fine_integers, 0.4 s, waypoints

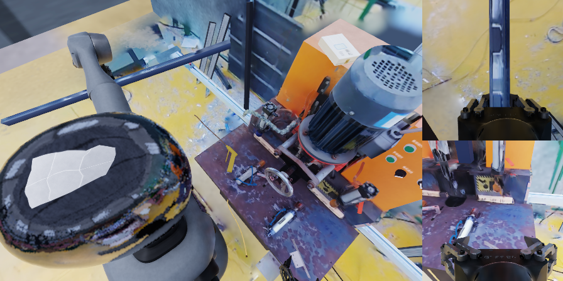R 305 -326 168, 79 24 -57, 28 -96 -2, 102. L 52 915 132, 15 13 -98, 27 95 17, 35. Camera 52 -110 1016, 26 40 -88, 84 -54 0
30493,-32644,16836,-26333,-3692,-13767,10180,5179,91453,13239,4291,29725,2249,3494

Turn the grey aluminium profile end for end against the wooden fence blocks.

30493,-32644,16836,-26333,-3692,-13767,10180,6118,92037,13435,6640,29635,2197,0
